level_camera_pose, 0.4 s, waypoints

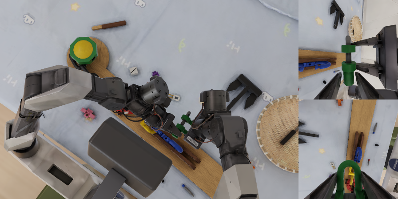R 127 1000 96, -26 96 9, -54 -7 -84, 46. L 78 983 83, 68 56 -47, 51 -82 -25, 31. Camera 1190, 0 98 18, 100 0 0
R532750274474596509446493416046 L519746271568556453551418475031

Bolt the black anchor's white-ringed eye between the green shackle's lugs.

R532750274474596509446493416001 L520746271568556453551418475000
